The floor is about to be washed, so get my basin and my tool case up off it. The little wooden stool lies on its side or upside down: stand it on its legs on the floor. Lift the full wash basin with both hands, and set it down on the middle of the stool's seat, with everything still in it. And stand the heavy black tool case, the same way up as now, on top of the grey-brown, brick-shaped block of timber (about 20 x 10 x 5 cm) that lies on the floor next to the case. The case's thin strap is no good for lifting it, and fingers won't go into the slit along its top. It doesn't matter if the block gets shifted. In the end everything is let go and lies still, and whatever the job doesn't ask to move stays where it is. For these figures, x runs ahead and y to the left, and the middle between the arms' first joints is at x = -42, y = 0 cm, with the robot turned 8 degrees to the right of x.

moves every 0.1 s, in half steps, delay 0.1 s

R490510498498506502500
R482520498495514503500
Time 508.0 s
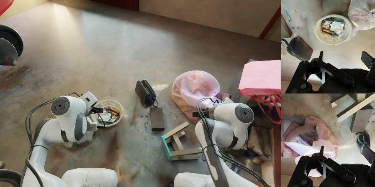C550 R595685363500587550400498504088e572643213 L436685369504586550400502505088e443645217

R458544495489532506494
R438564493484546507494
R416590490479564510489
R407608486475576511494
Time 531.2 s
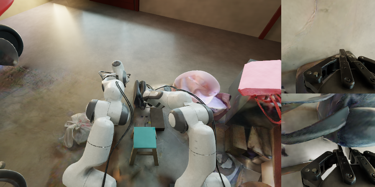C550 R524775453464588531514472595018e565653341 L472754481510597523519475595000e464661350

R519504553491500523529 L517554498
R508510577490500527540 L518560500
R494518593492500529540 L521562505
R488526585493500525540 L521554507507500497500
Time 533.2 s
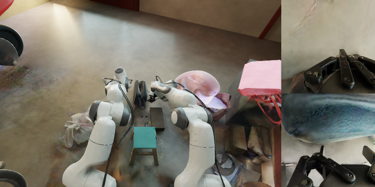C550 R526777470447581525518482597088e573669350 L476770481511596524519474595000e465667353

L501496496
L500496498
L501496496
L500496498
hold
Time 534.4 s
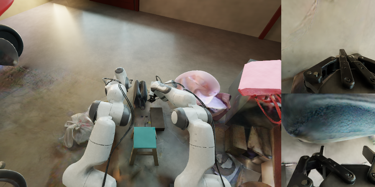C550 R526777469447581525517481597088e573670350 L476769480511597524519474595000e466666353

R495518523506476501500 L540542474493472503500
R493524531506476501500 L546548475493470503500
R493530533506478501500 L545548479495470505500
R489530530503484503500 L534538493497476505500
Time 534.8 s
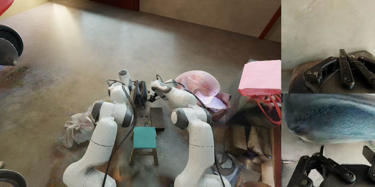C550 R525777470444580521507480598088e573672351 L484774475510597520509479597000e469666352

R484528525503490503500 L524528503499484506500
R484520519502494502500 L512516511501490504500
R482514515 L506510518503492505500
R464506506501494506500 L532508515502496498500
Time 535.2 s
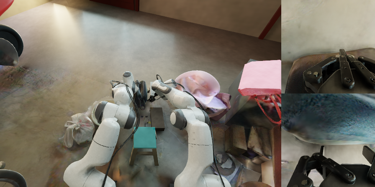C550 R523779472442579519503478598088e573678352 L488777472508598519503481598000e472668351

R446500503498494510500 L556506514503496495500
R417490496499492516500 L589500513503498488500
R385478493497490522500 L622494512504500482500
R382452497499492522500 L621476516504500482500
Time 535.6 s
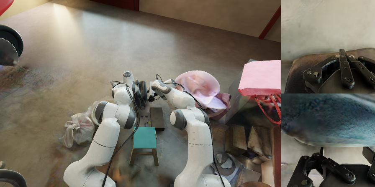C550 R522779472441578519503479598088e573678353 L489777472508598519503481598000e472668351

R381428501501492525500 L621456518506500483500
R388402490501494523500 L623430508506500483500
R392376480499494522500 L625404499506502483500
R399352457500496520500 L632378476506504483500
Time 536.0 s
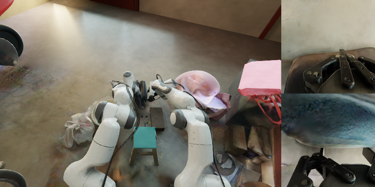C550 R521778473440578519503479598088e573677352 L489776473509598520502480598000e472666350

R406336432498498520500 L636362450503508484500
R415338404496500518500 L644360423501508486500
R422344387497500516500 L650366404501510486500
R436366373499498514500 L659388389499510487500
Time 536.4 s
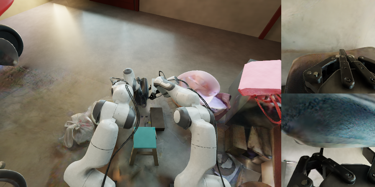C550 R524765469439577520505479598088e576666348 L492763470510597521504478597000e472658346

R443386367499498514500 L668406379501508488500
R454410365499498512500 L674428376501508488500
R460428366499496512500 L680444378503506488500
R461436371501496513500 L680452380503506488500
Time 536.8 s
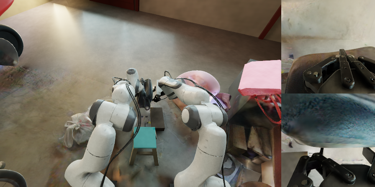C550 R532757455439577521508480598088e581649339 L500755456510597520507479598000e474646336

R461440377501494513500 L679454383505506489500
R459440380503494513500 L676452387506504489500
R456438382503492513500 L672450388506504489500
R452438383503492513500 L668448387507504487500
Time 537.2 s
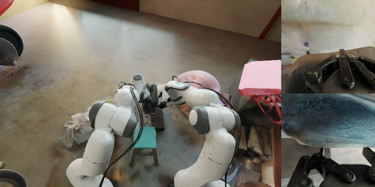C550 R543758438439576521510481598088e585639329 L512756441510598519510480598000e476639328

R447438384503490513500 L664448388509502488500
R443438387503490513500 L659448391509502488500
R440438391503490513500 L654448394509502488500
R430444407503488513500 L645452409509500486500
